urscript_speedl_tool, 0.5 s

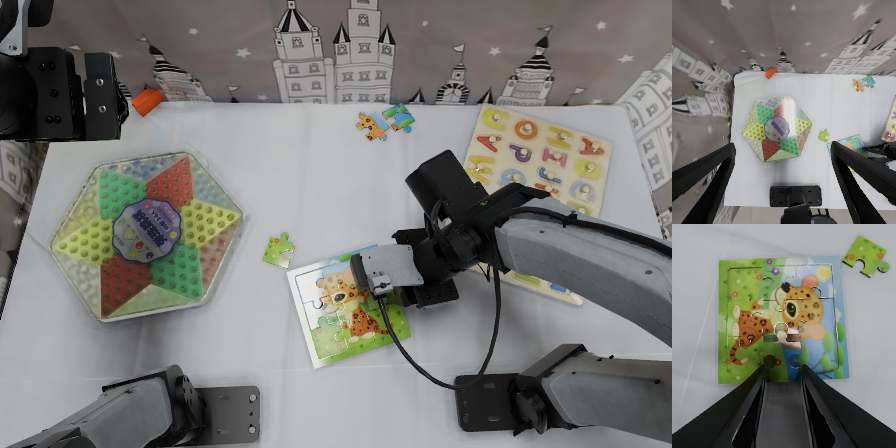R 85 659 152, -46 88 -14, -28 1 96, 38. L -244 370 251, -2 88 47, 100 0 5, 98. Camera 684, 1 94 35, 100 -1 0

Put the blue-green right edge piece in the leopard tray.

speedl(in_tool([0.000, 0.000, 0.001, 0.01, 0.00, 0.00]), a=5) # right
rq_move(166) # right
speedl(in_tool([0.000, 0.000, 0.000, 0.00, 0.00, 0.00]), a=5) # left
rq_move(0) # left
